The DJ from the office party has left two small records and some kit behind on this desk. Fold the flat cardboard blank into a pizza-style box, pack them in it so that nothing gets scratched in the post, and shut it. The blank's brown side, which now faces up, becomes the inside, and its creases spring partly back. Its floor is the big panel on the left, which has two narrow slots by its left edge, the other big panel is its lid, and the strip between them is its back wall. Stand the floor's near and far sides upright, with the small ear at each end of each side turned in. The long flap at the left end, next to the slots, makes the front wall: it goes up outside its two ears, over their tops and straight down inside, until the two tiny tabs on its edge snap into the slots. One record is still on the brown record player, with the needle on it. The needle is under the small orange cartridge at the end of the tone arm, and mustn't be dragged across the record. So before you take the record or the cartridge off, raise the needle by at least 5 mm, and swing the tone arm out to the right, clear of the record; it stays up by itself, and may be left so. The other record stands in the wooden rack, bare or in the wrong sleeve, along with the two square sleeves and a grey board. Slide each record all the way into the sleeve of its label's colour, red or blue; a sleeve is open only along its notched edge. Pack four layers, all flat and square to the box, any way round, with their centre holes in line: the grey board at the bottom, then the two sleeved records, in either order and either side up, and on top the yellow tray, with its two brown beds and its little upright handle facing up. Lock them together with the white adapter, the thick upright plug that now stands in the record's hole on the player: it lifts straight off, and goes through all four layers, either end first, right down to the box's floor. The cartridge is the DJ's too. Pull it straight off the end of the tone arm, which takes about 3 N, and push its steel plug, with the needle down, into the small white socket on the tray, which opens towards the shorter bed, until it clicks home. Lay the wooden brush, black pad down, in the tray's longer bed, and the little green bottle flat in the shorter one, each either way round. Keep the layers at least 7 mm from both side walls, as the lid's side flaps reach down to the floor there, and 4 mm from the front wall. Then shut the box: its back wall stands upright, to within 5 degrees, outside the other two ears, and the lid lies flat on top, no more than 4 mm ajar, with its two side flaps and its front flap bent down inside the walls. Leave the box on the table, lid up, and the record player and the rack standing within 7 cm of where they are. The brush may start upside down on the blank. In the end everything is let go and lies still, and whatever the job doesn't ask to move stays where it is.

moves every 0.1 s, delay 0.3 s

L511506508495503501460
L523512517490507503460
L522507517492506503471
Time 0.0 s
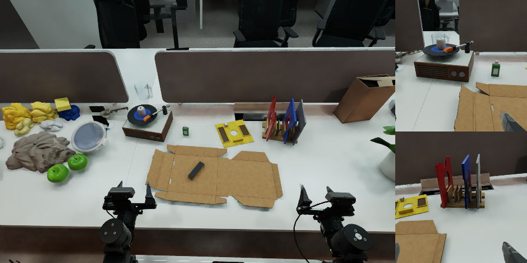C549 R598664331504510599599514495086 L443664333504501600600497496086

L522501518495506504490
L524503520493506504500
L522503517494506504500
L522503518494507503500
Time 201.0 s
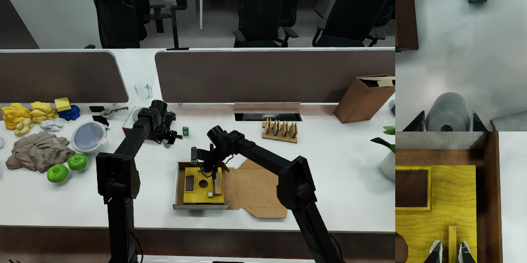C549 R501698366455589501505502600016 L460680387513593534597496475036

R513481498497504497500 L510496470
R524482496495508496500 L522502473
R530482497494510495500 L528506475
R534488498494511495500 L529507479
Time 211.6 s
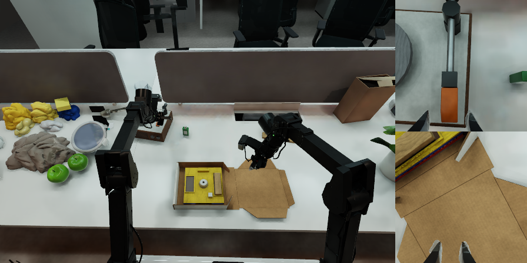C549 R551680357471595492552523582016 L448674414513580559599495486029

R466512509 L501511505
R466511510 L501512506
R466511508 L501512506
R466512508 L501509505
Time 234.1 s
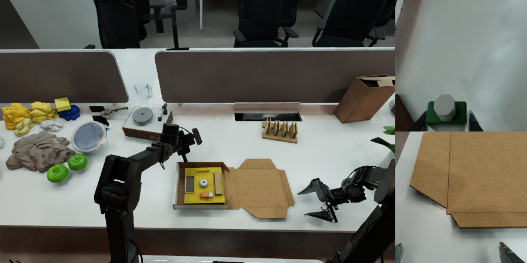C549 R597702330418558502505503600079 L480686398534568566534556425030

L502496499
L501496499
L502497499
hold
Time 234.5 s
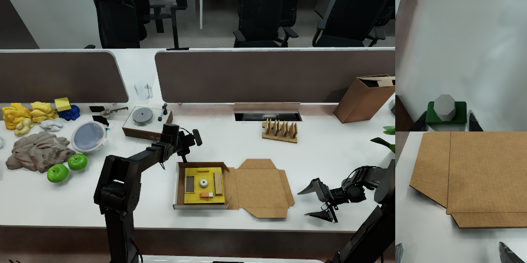C549 R597702330418558502505503600079 L480687398534568565532556424030

hold
hold
hold
L500501492501506506490
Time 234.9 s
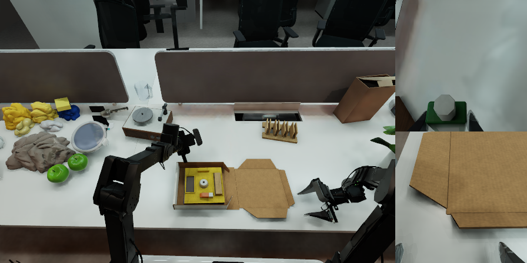C549 R597702330418558502505503600079 L481686398534568565532557424030

L501501484501512512490
L502501480501515516490
L503502479501516517490
L502503479501516517490
L500503479501515517490
L499503479501515517490
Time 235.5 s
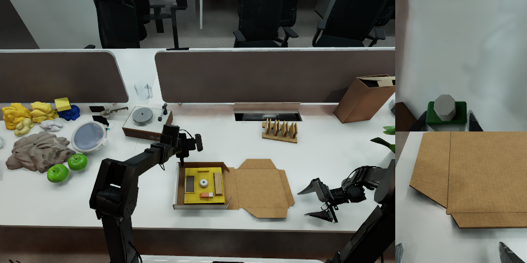C549 R597702330418558502505503600079 L482685393534571561513561422030

L499503479501515518490
L500504479501515518490
L500504478501515518490
L499504478501515518490
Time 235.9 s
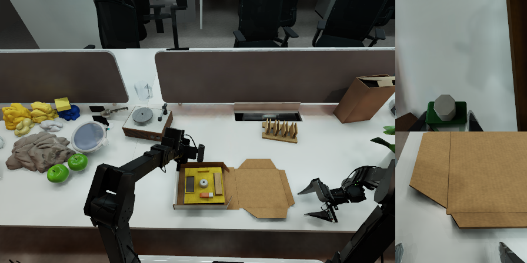C549 R597702330418558502505503600079 L483684386531577556485562423030

L499503479501515518490
L499503479501516518490
L499504479500516518490
L498504479500515518490
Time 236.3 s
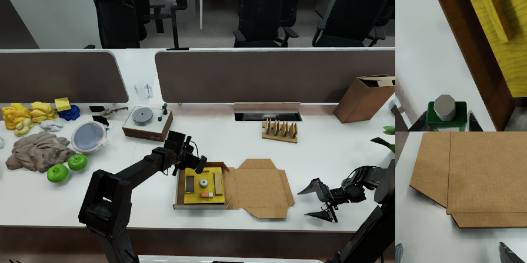C549 R597702330418558502505503600079 L485683379526582552458558430030

L498504478501515518490
L498504478501515518490
L498503479501515518490
L498504479501515518490
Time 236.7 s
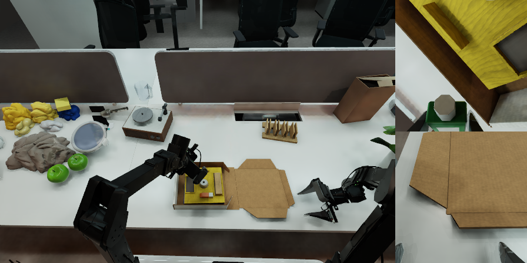C549 R597702330418558502505503600079 L487682371519585549434548442030

L498504479500515518490
L498505479500515518490
L498505479501515518490
L497504487500509512490
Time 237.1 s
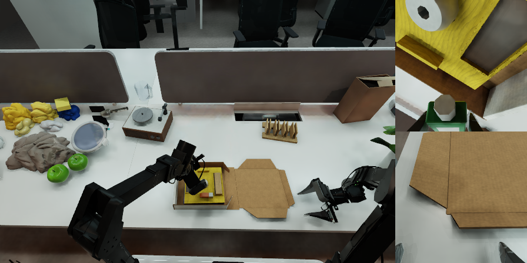C549 R597702330418558502505503600079 L489682364511587547416534458030

L496505489500508511490
L496505489501508511490
L496505488501508512490
L497504492500506509490
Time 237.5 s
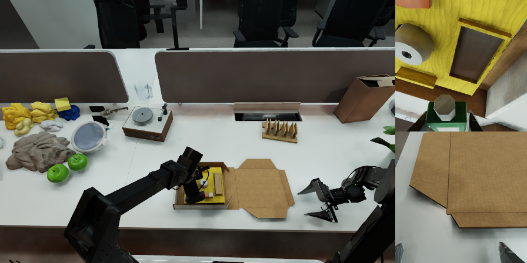C549 R597702330418558502505503600079 L491683357505588547405519474030

L496506496500505508490
L496509497500505508490
L496511498500505509490
L497511499501506509490
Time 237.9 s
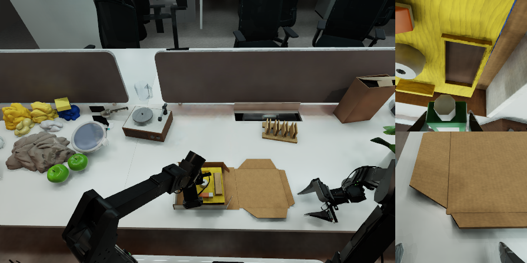C549 R597702330418558502505503600079 L491684354501588548402510483030

L497511499501505509490
L497507500500503506490
L497504501500501504490
L497503501
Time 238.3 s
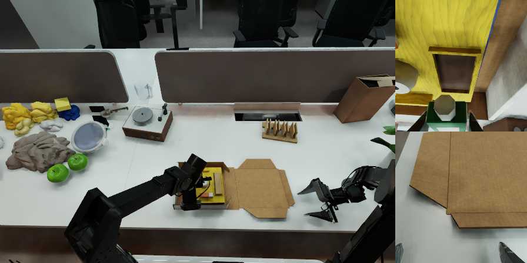C549 R597702330418558502505503600079 L491686353498588548400502491030

L496503501
L496503501
L497503501
L498502500
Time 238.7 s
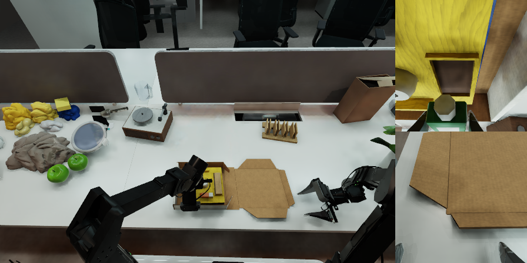C549 R597702330418558502505503600079 L492687352497587548400500494030

L498501500
hold
hold
hold
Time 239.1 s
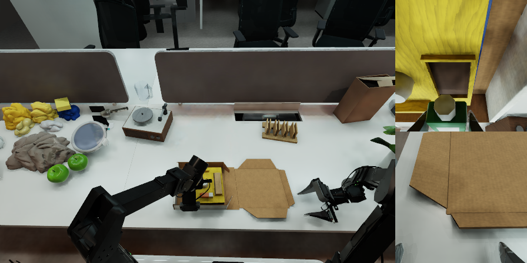C549 R597702330418558502505503600079 L491688353495587548400498493030

R497507500 L500503499498500500490
R495514499 L500506499497500500490
R496514500 L500513499
R498510501 L502517499
R494505502 L502514499
R489503501 L502509500
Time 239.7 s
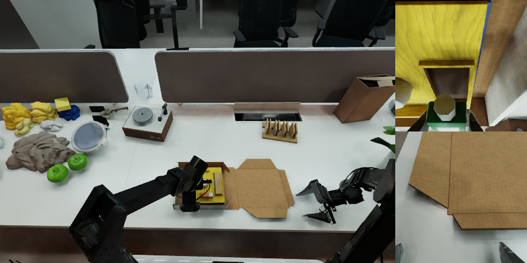C549 R596704329418557502505503600079 L491689352494588547400497493030

R486501501 L502503501500500498514
R487500502 L502502500500500499509
R484497503 L502492500500500499507
R481494503 L501485499
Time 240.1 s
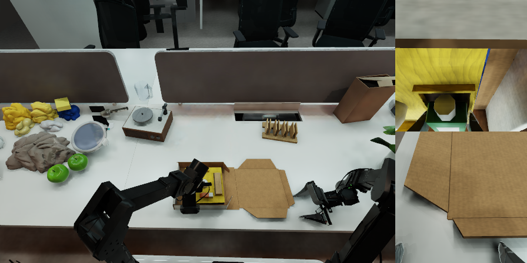C549 R593706329418557502504504600079 L491694352494588546400497493030

R485481503 L500479499
R491470502 L500478499
R490466501 L500479498
R486467500500500502500 L499479498
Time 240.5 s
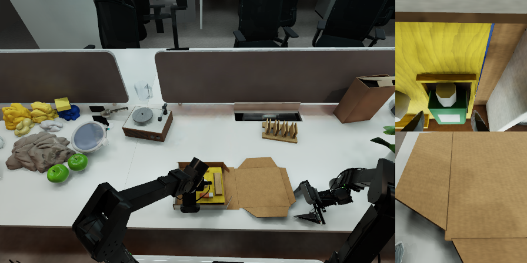C549 R587705329418558501504503600079 L491691352495588547400498493038

R484469501 L502484499500494495495
R484469501 L505489500500487490495
R481469501 L508491500500483486500
R478469501 L510491501500482484500
